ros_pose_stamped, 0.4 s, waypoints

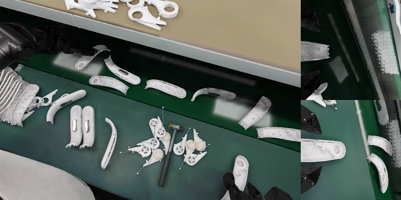R 253 -515 47, 66 -9 -75, -22 -97 -8, 68. L 622 258 73, 66 -38 -64, -50 -87 -1, 85. Camera 146 -204 759, 38 13 -91, 33 -95 0
right_pose: {position: {x: 0.2534, y: -0.5149, z: 0.0469}, orientation: {x: 0.928, y: -0.117, z: 0.353, w: 0.004}}
right_gripper: {position: 0.0681}
left_pose: {position: {x: 0.6219, y: 0.2583, z: 0.0732}, orientation: {x: 0.875, y: -0.235, z: 0.408, w: 0.107}}
left_gripper: {position: 0.0848}

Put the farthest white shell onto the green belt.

right_pose: {position: {x: 0.2490, y: -0.5158, z: 0.0408}, orientation: {x: 0.931, y: -0.117, z: 0.345, w: 0.004}}
right_gripper: {position: 0.0363}
left_pose: {position: {x: 0.6218, y: 0.2582, z: 0.0731}, orientation: {x: 0.875, y: -0.236, z: 0.409, w: 0.107}}
left_gripper: {position: 0.0853}
